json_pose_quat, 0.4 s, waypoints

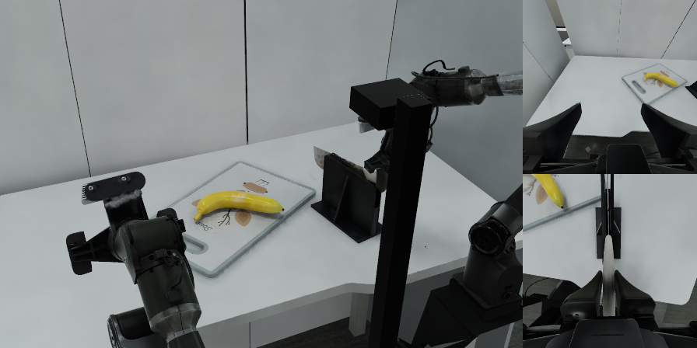R 210 -219 140, 26 5 -96, 19 -98 0, 18. L 113 305 231, 84 4 -53, 5 -100 1, 100. Camera -663 412 800, 79 -33 -52, -39 -92 0
{"right": {"position": [0.210, -0.219, 0.140], "rotation": [0.013, -0.987, -0.093, -0.132], "gripper": 0.018}, "left": {"position": [0.113, 0.305, 0.231], "rotation": [0.010, -0.875, -0.023, -0.483], "gripper": 0.100}}

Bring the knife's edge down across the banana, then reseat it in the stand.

{"right": {"position": [0.230, -0.212, 0.208], "rotation": [0.020, -0.972, -0.151, -0.179], "gripper": 0.000}, "left": {"position": [0.148, 0.283, 0.259], "rotation": [0.004, -0.889, 0.095, -0.448], "gripper": 0.089}}
